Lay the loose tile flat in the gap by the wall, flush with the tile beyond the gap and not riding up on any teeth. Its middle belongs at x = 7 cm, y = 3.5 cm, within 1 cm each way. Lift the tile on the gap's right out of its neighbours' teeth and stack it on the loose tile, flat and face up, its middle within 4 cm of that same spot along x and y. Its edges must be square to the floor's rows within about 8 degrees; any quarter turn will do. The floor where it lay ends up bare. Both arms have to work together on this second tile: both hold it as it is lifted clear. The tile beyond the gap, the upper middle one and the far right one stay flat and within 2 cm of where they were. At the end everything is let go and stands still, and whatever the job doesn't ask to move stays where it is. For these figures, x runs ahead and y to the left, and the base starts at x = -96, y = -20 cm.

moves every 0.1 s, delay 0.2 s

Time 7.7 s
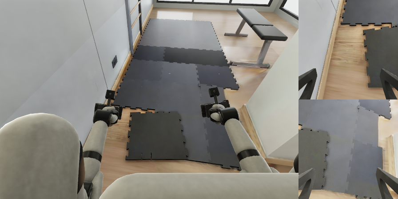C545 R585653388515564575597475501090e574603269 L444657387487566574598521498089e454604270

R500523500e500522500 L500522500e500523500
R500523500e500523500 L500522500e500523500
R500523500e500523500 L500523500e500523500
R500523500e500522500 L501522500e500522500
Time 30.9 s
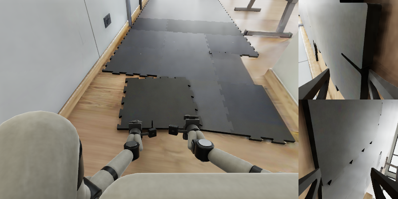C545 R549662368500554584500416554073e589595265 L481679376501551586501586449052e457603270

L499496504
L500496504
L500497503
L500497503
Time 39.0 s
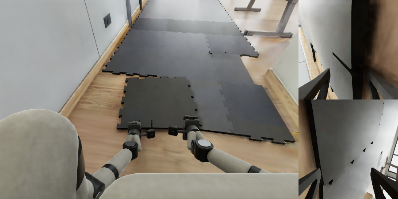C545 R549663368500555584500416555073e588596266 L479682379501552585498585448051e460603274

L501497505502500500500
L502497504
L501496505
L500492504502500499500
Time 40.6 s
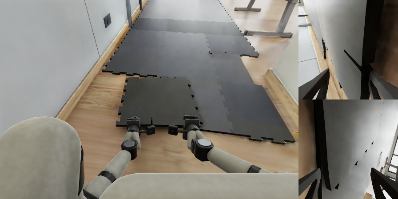C545 R549663369500554584500416554073e588596266 L479671378501545590499590455053e456606264

L502463516510501500500
L503465516510501500500e502502498
L503469516509500500500e504503500
L502471516508500500500
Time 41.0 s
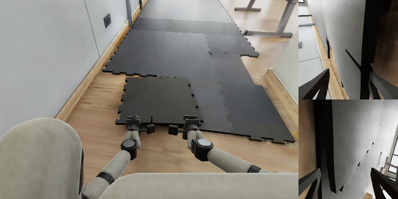C545 R549663369500554584500416554073e588596266 L479667378501542591499591458053e456606263

L502469516509500500500
L502467516510500500500
L502465517511501500500
L502467517510501500500
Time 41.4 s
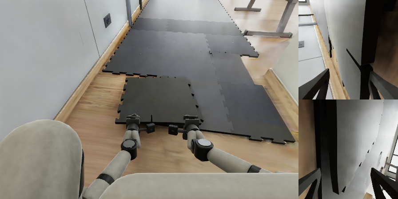C545 R549663369500554584500416554073e588596266 L479666378500541591499591459053e456607262

L502468517510501500500
L502470516509500500500
L502469517509500500500
L502470516509500500500
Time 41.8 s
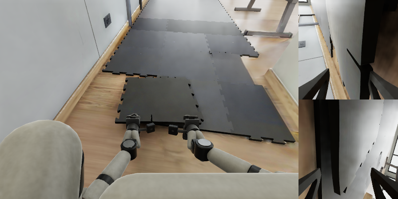C545 R549663369500554584500416554073e588596266 L479665378500540592499592460053e456607262

L502470516509501500500
L503474515508501500500
L504476514507501500500
L504477514507501500500
L504479512506501499500
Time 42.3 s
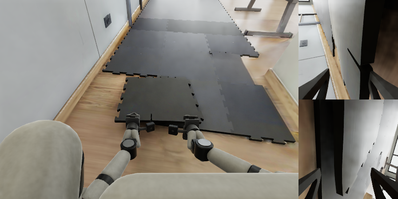C545 R549663369500554584500416554073e588596266 L478663379500538593499593462053e456607262

L505481511506501499500
L505482511505501499500
L505483510505501499500
L505484510505501499500
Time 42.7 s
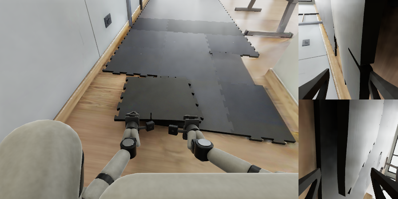C545 R549663369500554584500416554073e588596266 L478662380500536593499593464053e456606262

L505484510505501499500
L506484510505501499500
L506484510504501499500
L506485510504501499500
L506485510504501499500
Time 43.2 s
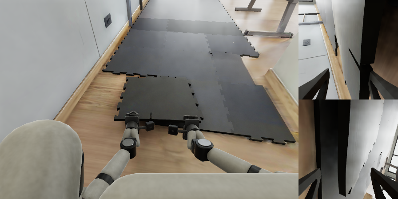C545 R549663369500554584500416554073e587596266 L478662380500536593499593464053e456606262

L506484510504501499500
L506485510504501499500
L506485510504501499500
L506484510504501499500
R498507504501502500500 L506484510504501499500
R495514508501503500500 L506484510504501499500
R494510511503502500500 L506485510504501499500
R494503513506500500500 L506485510504501499500
R499500514507500500500 L506484510504501499500
R500501513507500500500 L506484510504501499500
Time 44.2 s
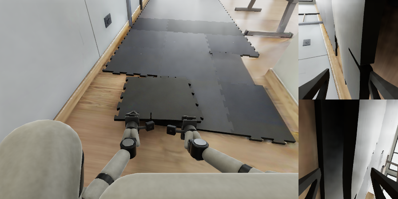C545 R548667373503551586501414551073e581599269 L478662380500536593499593464053e456606262

R498500518508500500500 L506484510504501499500
R498501522508500500500 L506485509504501499500
R498501523508500500500 L506485510504501499500
R497500520507499500500e475506509 L506485510504501499500
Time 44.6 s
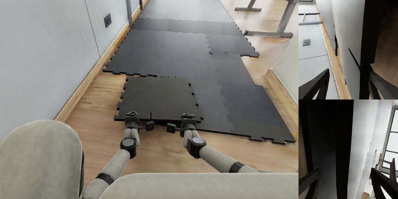C545 R549669379503544590501410544073e576600271 L478662380500536593499593464053e456606262

R496500516506499500500e477506506 L506484510504501499500
R495501507 L506485509504501499500
R493505502501499500500 L506485510504501499500
R497503505502500500500 L506484510504501499500
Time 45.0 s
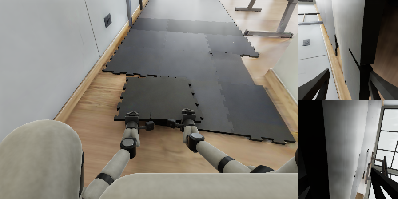C545 R549668386503537593501407537073e568601276 L478662380500536593499593464053e456606262

R500501508503500500500e485503505 L506484510504501499500
R499498510504500500500e484503505 L506484510504501499500
R496500507504500500500 L506484510504501499500
R493503505 L506485510504501499500
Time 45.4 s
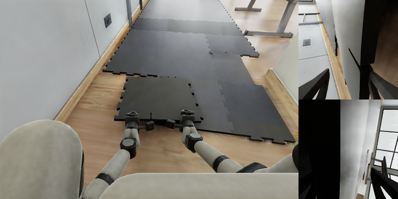C545 R550668389504534594501406534073e564601278 L478662380500536593499593464053e456606262

R497501504 L506485510504501499500
R499496505e495502501 L506484510504501499500
R499496503e497503498 L506485510504501499500
R498499500 L506484510504501499500
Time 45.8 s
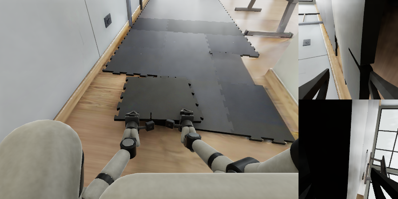C545 R549669390503532595501405532073e560600281 L478662380500536593499593464053e456606262

R497503497 L506485509504501499500
R498503497 L506485509504501499500
R498502499 L506485510504501499500
L506485510504501499500
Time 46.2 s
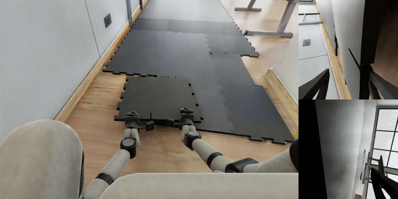C545 R549669390503533595501405533073e560601280 L478662380500536593499593464053e456606262

L506485509504501499500
L506485510504501499500
L506484510504501499500
L506485509504501499500
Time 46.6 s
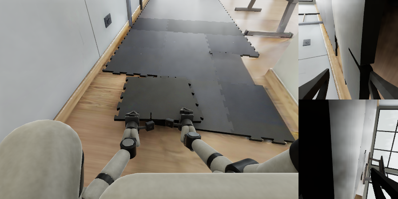C545 R549670390503533594501406533073e559601280 L478662380500536593499593464053e456606262

L506485510504501499500
R500500500501500500460 L506485510504501499507
R500500500501500500460 L506485510504501499507
R500501500500500500460 L506485509504501499500
R500500501500500500460 L506486509504501499500
R500500501500500500475 L506486509504501499500
